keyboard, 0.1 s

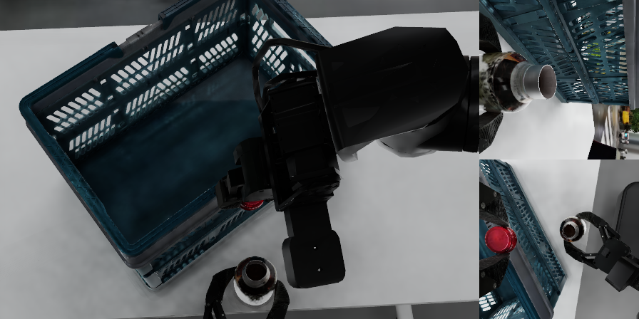R 16 681 238, -16 98 11, -97 -14 -21, 37. L 29 931 192, 31 38 87, 94 0 -34, 65. Camera 976, 0 92 39, 100 0 0

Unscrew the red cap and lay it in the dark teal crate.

R> a3 r4 w16 e6 j1 x37 L> x41
